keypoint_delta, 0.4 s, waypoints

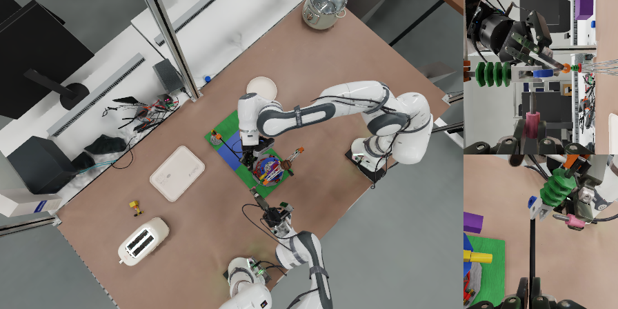R 84 908 59, 7 67 -74, -70 -50 -51, 6. L 95 884 -51, -60 1 80, 1 100 0, 12. Camera 1181, 0 99 14, 100 0 0

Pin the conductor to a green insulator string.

R499499499496497497504502503 L502499500501488501501512501
